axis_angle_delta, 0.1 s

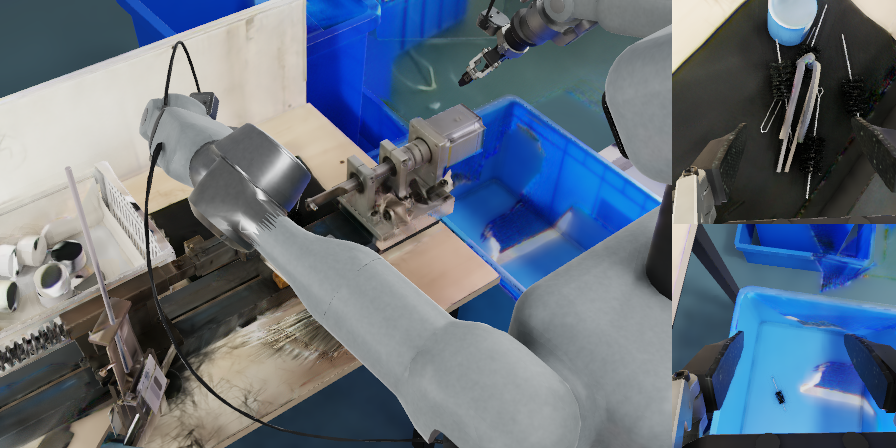R 687 -423 153, 54 7 -84, 13 -99 1, 74. L 720 80 78, 19 -40 -90, -74 -66 14, 74. Camera -205 541 1077, 56 -40 -72, -58 -81 0

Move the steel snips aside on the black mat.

right position: 0.0 0.0 0.0; gripper: 7.5
left position: -0.6 0.3 0.0; rotation: 0.25 0.71 -0.66 1.4; gripper: 7.5
